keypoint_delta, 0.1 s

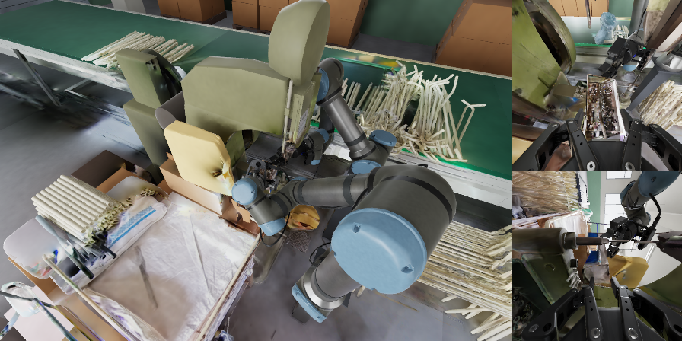R 76 765 706, -82 2 -57, -1 -100 -1, 38. L 31 762 602, 23 67 70, 95 0 -32, 75. Camera 984, 0 76 65, 100 0 0

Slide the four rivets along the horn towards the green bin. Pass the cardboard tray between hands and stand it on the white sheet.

R507496533509540500499497493 L488497435444500524516500486
